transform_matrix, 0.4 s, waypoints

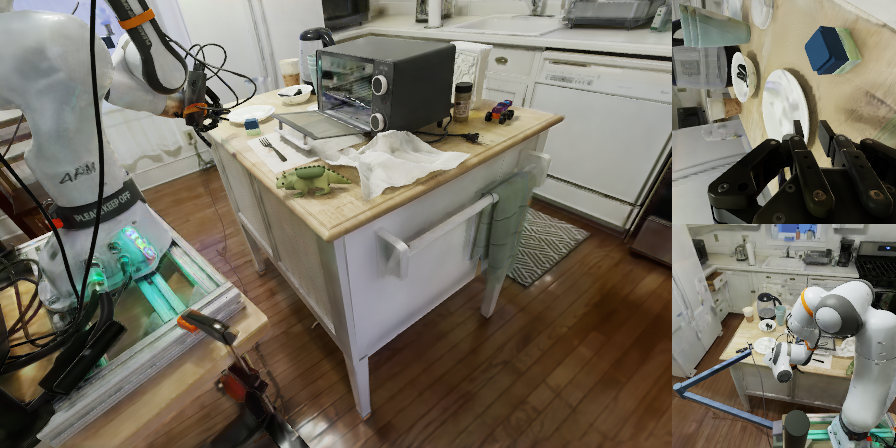R 427 359 65, 84 19 -50, -48 -16 -86, 24. Camera -18 -644 377, 51 61 -60, 71 -70 -11
matrix: 0.245 -0.477 0.844 0.427 -0.969 -0.160 0.191 0.359 0.044 -0.864 -0.501 0.065; gripper: 0.024

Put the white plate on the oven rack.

matrix: 0.318 -0.473 0.822 0.424 -0.948 -0.161 0.274 0.385 0.003 -0.866 -0.500 0.060
